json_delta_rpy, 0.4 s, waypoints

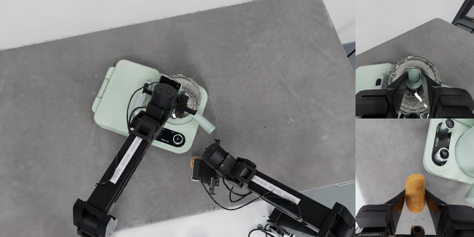R 234 -100 68, 27 31 -91, 93 -32 17, 45. L 465 -56 188, 60 -45 -67, -60 -80 0, 30. Camera 123 12 1120, 26 -5 -96, -20 -98 0

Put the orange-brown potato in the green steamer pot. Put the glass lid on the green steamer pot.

{"right": {"position": {"x": 8.4, "y": -12.7, "z": 78.4}, "rotation": {"roll": 4.6, "pitch": 2.5, "yaw": -19.0}, "grip": 0.00}, "left": {"position": {"x": 18.3, "y": 57.4, "z": 45.9}, "rotation": {"roll": -0.6, "pitch": -0.7, "yaw": 5.9}, "grip": 0.00}}
